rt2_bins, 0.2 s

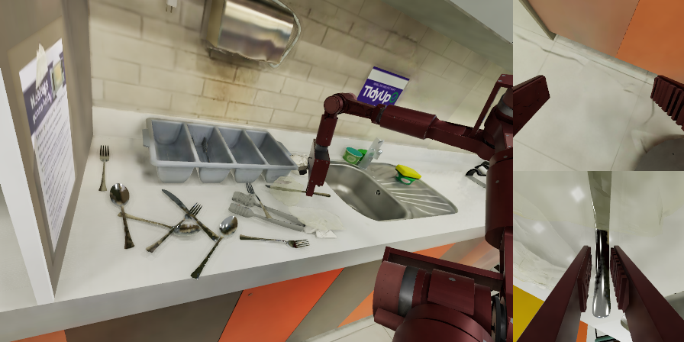R 420 -745 62, -16 -10 -98, 53 -85 0, 16. L 484 390 -437, 53 -1 -85, -3 -100 0, 92. Base. Head -49 40. Camera 206 -34 491, 45 -73 -51, -70 -65 30

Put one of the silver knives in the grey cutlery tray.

0 121 123 147 114 150 128 255 128 128 128 128 128 128 0 128 128 128 128 128
